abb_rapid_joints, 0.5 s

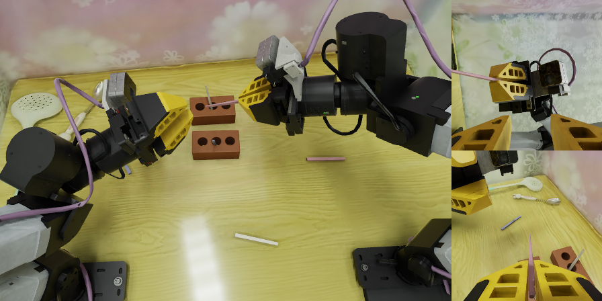R joints 37 72 45 0 -35 -17, 238 -10 221, 23 90 -38, 97 -25 1, 4. L joints -29 57 8 62 36 -99, 205 88 248, 42 -89 18, -6 17 98, 30. Camera -44 45 634, 43 -4 -90, -5 -100 2
T_ROB_R: MoveAbsJ [37.0,72.3,45.2,-0.3,-35.1,-17.3], vmax, fine, tool0;
T_ROB_R: g_MoveTo 3.6;
T_ROB_L: MoveAbsJ [-28.5,57.1,8.3,61.6,35.6,-98.7], vmax, fine, tool0;
T_ROB_L: g_MoveTo 29.8;

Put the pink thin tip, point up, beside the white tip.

T_ROB_R: MoveAbsJ [31.4,68.0,34.1,32.1,-57.5,-4.0], vmax, fine, tool0;
T_ROB_R: g_MoveTo 0.0;
T_ROB_L: MoveAbsJ [-29.0,58.8,9.4,63.8,35.6,-98.5], vmax, fine, tool0;
T_ROB_L: g_MoveTo 30.5;
